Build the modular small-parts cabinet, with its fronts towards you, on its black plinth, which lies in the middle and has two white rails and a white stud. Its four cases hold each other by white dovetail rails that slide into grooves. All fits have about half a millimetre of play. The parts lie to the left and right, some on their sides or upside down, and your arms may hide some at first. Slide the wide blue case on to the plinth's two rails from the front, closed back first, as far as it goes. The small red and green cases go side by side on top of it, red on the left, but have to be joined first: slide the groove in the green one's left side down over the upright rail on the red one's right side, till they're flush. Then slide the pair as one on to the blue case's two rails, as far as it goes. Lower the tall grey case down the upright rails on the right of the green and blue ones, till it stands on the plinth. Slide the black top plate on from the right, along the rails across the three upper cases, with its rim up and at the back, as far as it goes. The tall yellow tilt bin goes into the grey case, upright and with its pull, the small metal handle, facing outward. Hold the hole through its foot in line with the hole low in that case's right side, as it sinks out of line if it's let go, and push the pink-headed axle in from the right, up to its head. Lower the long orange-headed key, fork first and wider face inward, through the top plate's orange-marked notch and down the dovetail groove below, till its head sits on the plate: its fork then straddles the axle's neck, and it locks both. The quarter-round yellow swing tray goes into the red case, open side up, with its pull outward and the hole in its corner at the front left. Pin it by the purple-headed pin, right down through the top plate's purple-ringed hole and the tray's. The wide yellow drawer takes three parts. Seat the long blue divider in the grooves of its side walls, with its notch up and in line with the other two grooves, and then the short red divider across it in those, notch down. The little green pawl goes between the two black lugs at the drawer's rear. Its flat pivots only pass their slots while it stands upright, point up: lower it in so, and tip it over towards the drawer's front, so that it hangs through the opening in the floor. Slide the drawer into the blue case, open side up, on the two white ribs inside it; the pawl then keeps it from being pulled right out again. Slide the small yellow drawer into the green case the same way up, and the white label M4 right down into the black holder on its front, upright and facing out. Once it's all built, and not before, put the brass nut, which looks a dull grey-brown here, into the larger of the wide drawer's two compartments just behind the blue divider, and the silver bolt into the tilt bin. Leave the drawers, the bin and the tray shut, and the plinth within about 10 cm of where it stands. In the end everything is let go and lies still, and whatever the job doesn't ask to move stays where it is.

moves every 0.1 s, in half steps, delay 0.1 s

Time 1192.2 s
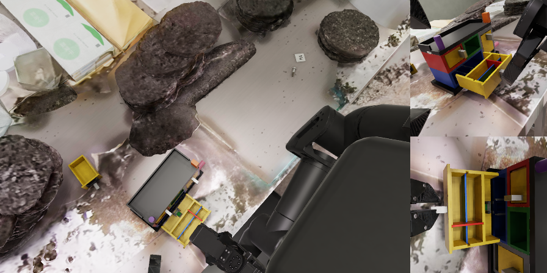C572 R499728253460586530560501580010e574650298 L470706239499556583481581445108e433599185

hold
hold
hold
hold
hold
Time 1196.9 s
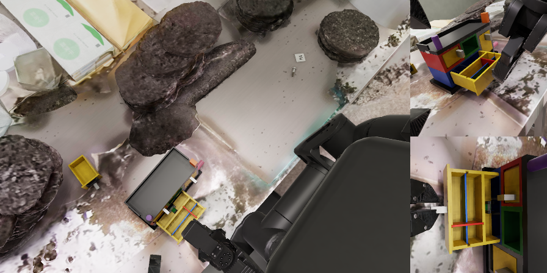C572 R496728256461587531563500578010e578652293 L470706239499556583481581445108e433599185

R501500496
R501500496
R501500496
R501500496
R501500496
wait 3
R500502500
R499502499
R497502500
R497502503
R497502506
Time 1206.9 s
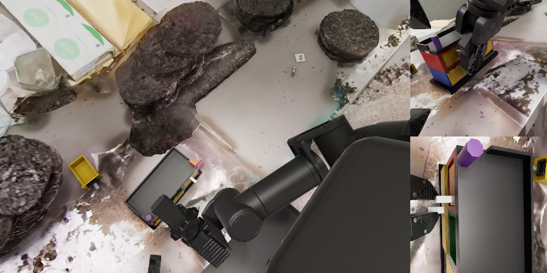C572 R478726269461587531563501578018e574652292 L470706239499556583481581445108e433599185

R524458481
R517474483
R507494490
R506504497
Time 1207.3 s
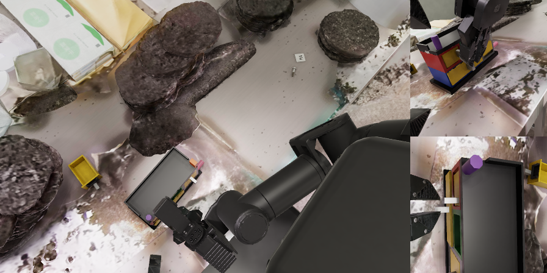C572 R481720267461587531563501578018e575652292 L470706239499556583481581445108e433599185

R506502497
R506502497
R504502499
R504502499
R503502497
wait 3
R507500501500496503524 L499498501500498497475
R511498505500492506524 L497496503499496496475
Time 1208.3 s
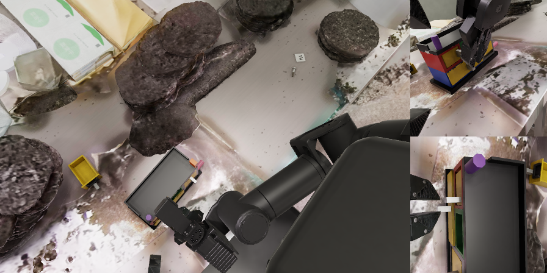C572 R481720266460587530562501578024e576652293 L470706239499556583482582445105e433598185

R516498507501492504540 L493494507497494494460
R514498505500492503531 L493492507497494492468
R513498504499490504540 L483484514494486483481e499460455
R514498508500490506533 L473476522490476476492
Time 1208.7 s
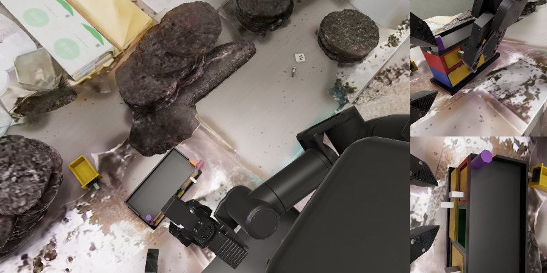C572 R484720267456585527557503582069e581651298 L468705240498559581492580441062e432593181

R517496511502486507539 L468468533491474475500
R521494512500482508526 L469468534494476475500
R533492521502476513516 L468470533494474475500
R543488525502470516506 L468472533491474475500e515470445
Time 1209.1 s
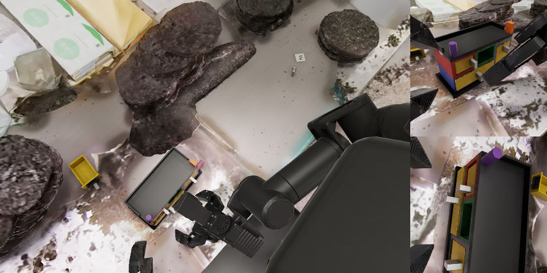C572 R489719269446582521545507589107e589647305 L462700245496566575520574436060e433584172

R550490526503468517500 L469474534493474476500e520484439
R549490528503468517500 L465476536495472476500
R551492527503468517500 L471484536494472477500
R550490529503470520500 L468490536494470480500
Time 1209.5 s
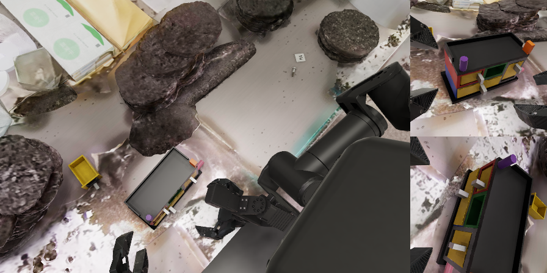C572 R498717274432573507521510597108e603637317 L457697251494573569546563437060e436582163

R551492527505470518500 L471494533494470480500e512524476
R553492526505470518500 L471496530493470479500e507522484
R551492527506470520500 L468496530494468480500
R553496532506472520500 L469496532495470482500
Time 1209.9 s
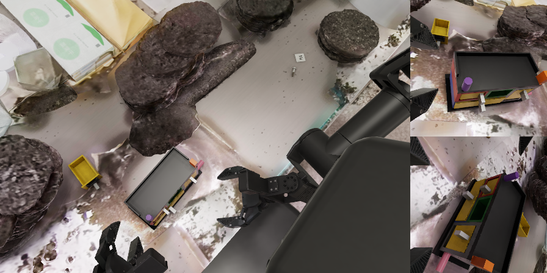C572 R507714278421561492497509600108e614626324 L451697256491578562568550447060e437584162

R554498527506472520500 L471498530494470483500
R554500527507474521500 L469498532493468482500
R554500527507474521500 L471498533493468482500
R556500526506472520500 L469498532494468483500
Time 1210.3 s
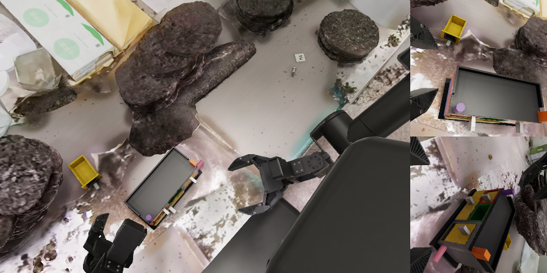C572 R517711282415548477475502597108e620619326 L445697262488583555586536464060e434585169

R534502519504484510500 L469498532494470483500
R513508513 L468498530493470485500
L468498530494468486500
L471498530494466486500e495510531
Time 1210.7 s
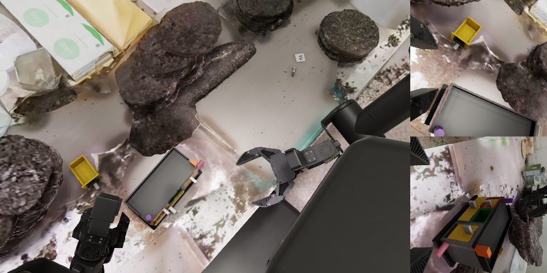C572 R521712285415545472468499595108e621618326 L440697267487587547596523484060e432585176

L469500529493466485500
L471498530494468483500
L468502530494466486500
L467508529494464489500
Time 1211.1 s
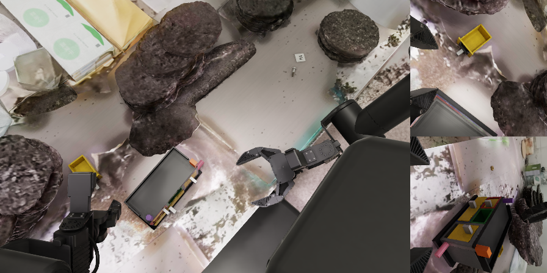C572 R521712285415544472468499595108e621618326 L434697272487591539599511508060e431586184

L471524530493466490500
L471538527494464492500
L472552526494464492500e505542547
L474560524493464490500
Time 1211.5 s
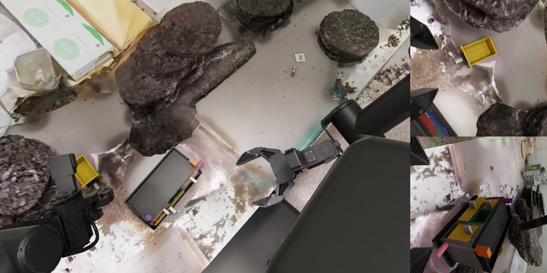C572 R521712285415544472468499595108e621618326 L428704278484594531594505534060e431591194

L476562524496466490500
L479556522496472493500
L482550513496476496500
L492526509499488499500
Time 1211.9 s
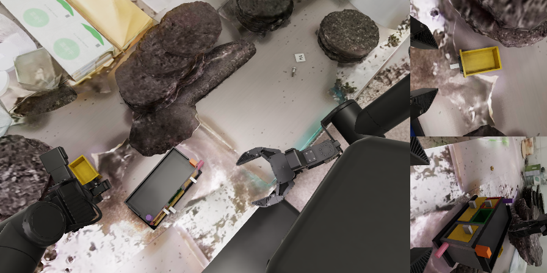C572 R521712285415544472468499595108e621618326 L423715282483595525585501553060e433598203

L494522506497490497500
L492524509497488497500
L492524509499490499500
L494520506499490499500
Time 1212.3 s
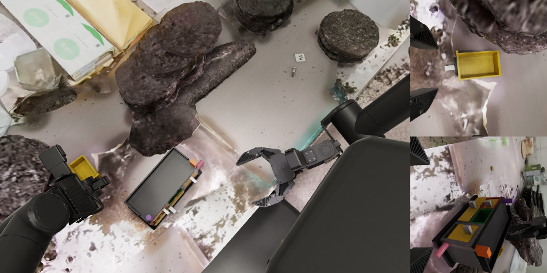C572 R521712285415544472468499595108e621618326 L422719284483596522581501559060e435602207

L496516504500492497500
L497514506500494497500
L496514504499492499500
L499514507499492499500
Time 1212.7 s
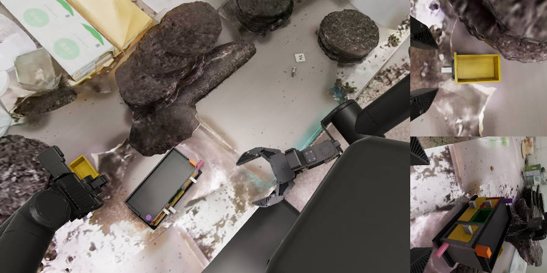C572 R521712285415544472468499595108e621618326 L420722284483596520577500563060e436604209

L497512506
L497508503
hold
hold
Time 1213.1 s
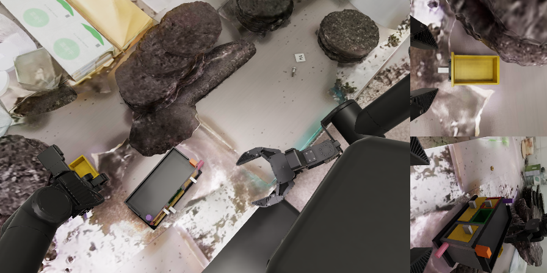C572 R521712285415544472468499595108e621618326 L420724285483597520576501565060e437605211

hold
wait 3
L501504501500500500474
L501508501500500500474
L500524503500500500475
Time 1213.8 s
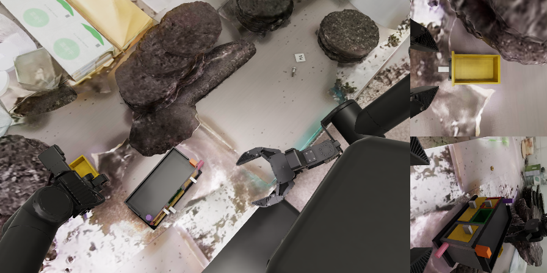C572 R521712285415544472468499595108e621618326 L420724285483597520576500565041e438606212

L497534503500500500487
L497534500499500499493
L497522497
L496518499
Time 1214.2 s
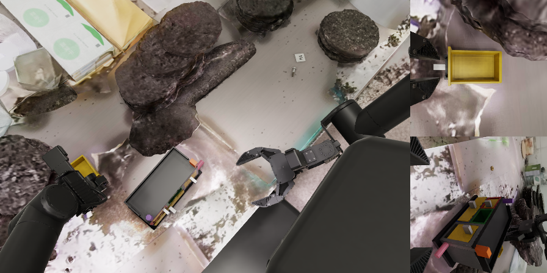C572 R521712285415544472468499595108e621618326 L420730286484597520576499565029e440609215

L497518500
L499518499
L497518497
L497518497
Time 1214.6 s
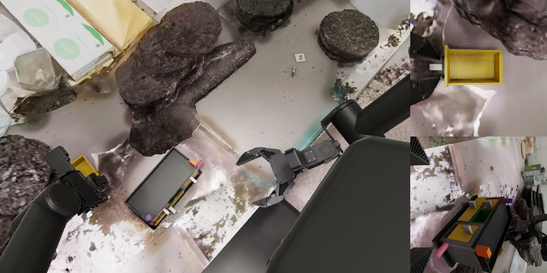C572 R521712285415544472468499595108e621618326 L419733287484597520576499565028e441611217

L496516499
L497512497
L499506496499500501472
L500504497499500501472
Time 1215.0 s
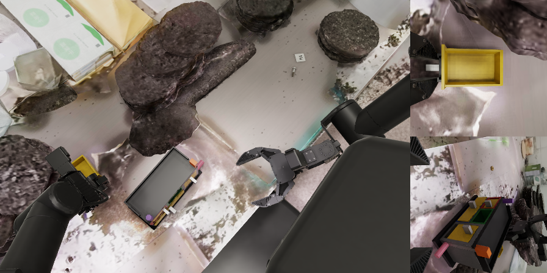C572 R521712285415544472468499595108e621618326 L419735287484597520576500565019e443613218

L500502497499500501481
L501502499500500500491
L500502497500500500491
L500502497500500500491
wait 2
L501502496
L501502496
hold
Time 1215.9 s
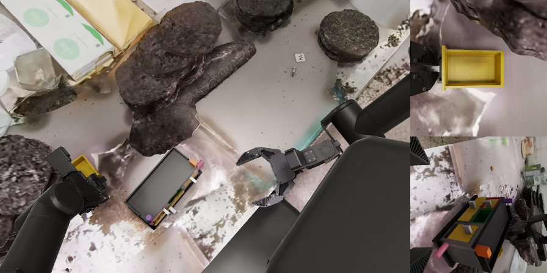C572 R521712285415544472468499595108e621618326 L419735287483596520576500565010e442612217

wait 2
L500462497
L500424497
L493390510503498500491
L497378514
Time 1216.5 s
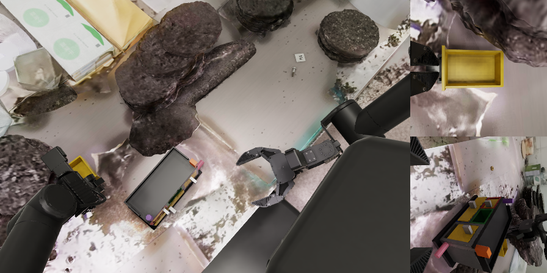C572 R521712285415544472468499595108e621618326 L419724285483597518575501566010e438606212

L497374514503498500491
L496374513e479458455
L496374513503498503491e484464456
L499376513
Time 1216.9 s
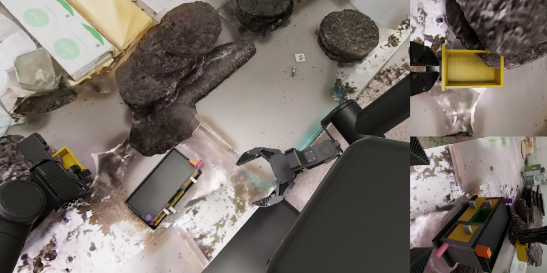C572 R521712285415544472468499595108e621618326 L419700285482597517574501567010e433596204

L531396502503498500491
L556416491
L575456483503498500491
L570482485
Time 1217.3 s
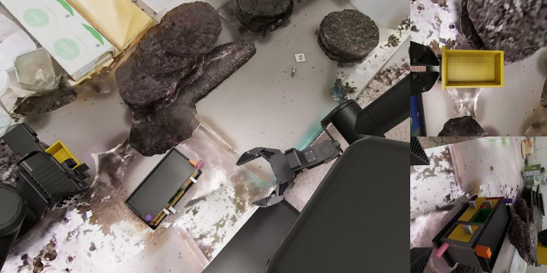C572 R521712285415544472468499595108e621618326 L428684283481597518572501569010e431592196

L573498479
L549498486e504520482
L549498486501498499491e504522484
L558496484
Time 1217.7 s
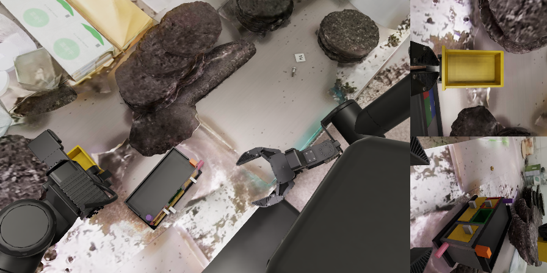C572 R521712285415544472468499595108e621618326 L439683280481597518571501570010e432594191

L575498480
L548498488
L548500485500498500491
L555498481
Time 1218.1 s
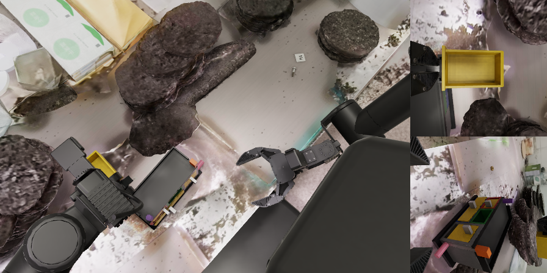C572 R521712285415544472468499595108e621618326 L450683276480596518570501571010e432597189

L576500476
L551500485
L552500486500500500491
L558498484
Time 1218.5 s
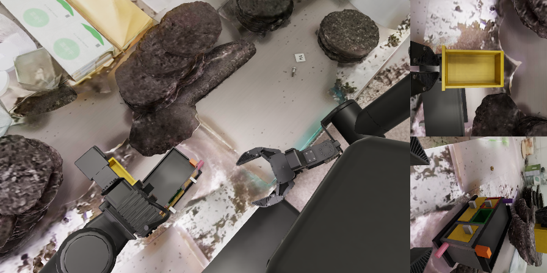C572 R521712285415544472468499595108e621618326 L461683272480596518569501572010e433600189

L577502478500500497491
L552502484e499500518
L552500484e499498524
L558496484501498501491
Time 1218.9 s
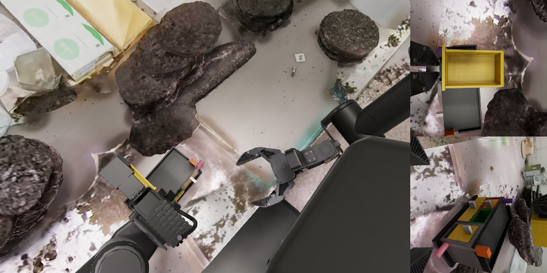C572 R521712285415544472468499595108e621618326 L473683269480596518568501573010e434603192

L573498479
L553502482
L552502484499500499491e503504540
L559500482e508506555
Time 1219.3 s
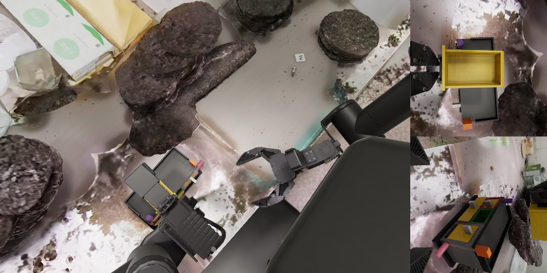C572 R521712285415544472468499595108e621618326 L485683265480596517567500574010e435606198

L572498478500500500491
L548500482
L545510482e516478585
L553520482500498503491e532478614
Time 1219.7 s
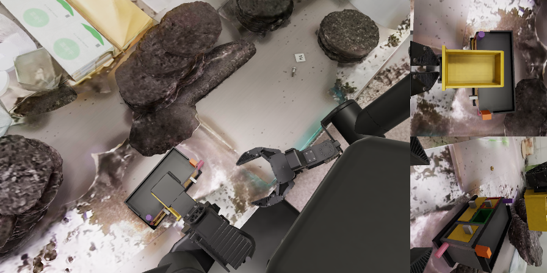C572 R521712285415544472468499595108e621618326 L496684261481597517565500576010e439606212

L563522478
L538544484499500501491
L513564493
L497576497e520524517
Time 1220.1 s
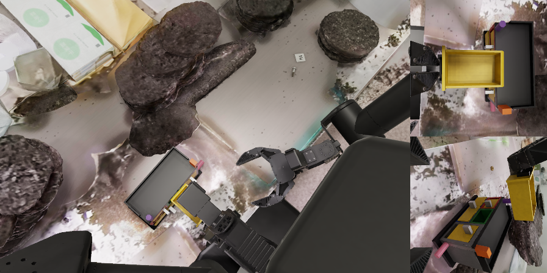C572 R521712285415544472468499595108e621618326 L505693258480596517565500576010e445607228

L500550497e517508522
L497548500500498503491
L497558503
L497560500
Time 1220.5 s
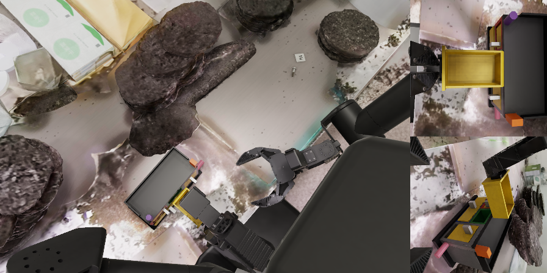C572 R521712285415544472468499595108e621618326 L505704258480596517564500577010e448611229

L499548499
L500528500
L494522503499498501491
L490522510
